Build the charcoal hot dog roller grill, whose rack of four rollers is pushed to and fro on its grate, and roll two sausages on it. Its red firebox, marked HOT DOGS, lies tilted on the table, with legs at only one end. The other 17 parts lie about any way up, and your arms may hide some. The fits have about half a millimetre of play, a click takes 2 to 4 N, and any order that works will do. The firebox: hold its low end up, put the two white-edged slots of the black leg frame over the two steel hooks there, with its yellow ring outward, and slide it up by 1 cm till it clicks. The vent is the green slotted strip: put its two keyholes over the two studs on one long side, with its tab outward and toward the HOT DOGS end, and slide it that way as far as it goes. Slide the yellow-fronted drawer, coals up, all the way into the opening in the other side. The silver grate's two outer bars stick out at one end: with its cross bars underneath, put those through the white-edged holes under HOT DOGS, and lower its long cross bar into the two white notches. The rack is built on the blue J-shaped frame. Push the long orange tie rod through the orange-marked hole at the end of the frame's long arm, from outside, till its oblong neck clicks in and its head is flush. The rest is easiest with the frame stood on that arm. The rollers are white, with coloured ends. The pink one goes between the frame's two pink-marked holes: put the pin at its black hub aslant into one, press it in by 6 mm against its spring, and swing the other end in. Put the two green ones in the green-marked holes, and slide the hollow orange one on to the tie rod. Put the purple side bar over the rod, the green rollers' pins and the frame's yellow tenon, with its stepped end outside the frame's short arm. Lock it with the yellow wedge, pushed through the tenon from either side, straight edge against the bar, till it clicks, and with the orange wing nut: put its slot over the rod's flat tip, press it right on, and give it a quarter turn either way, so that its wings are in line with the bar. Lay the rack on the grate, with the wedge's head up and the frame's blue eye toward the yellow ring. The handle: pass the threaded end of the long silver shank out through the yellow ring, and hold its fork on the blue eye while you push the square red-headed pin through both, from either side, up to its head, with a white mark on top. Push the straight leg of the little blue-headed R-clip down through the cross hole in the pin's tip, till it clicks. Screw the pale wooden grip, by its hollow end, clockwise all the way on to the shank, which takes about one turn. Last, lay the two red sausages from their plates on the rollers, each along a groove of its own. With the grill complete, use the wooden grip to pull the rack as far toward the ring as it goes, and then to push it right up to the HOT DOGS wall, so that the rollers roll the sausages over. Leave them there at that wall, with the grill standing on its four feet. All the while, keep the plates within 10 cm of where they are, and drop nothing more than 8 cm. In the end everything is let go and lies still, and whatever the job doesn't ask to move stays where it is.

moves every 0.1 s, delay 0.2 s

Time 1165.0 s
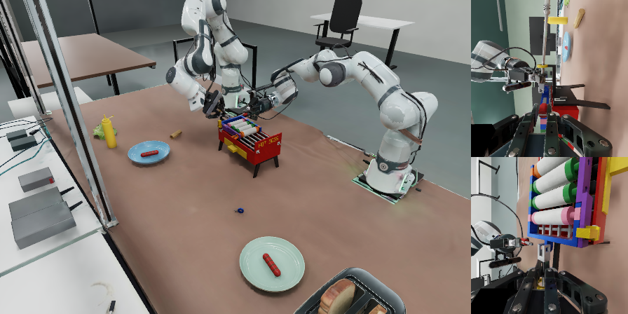C534 R488663591561570538446571455007e463549664 L512665598432500427498600501015e615600567

R501502499
hold
hold
hold
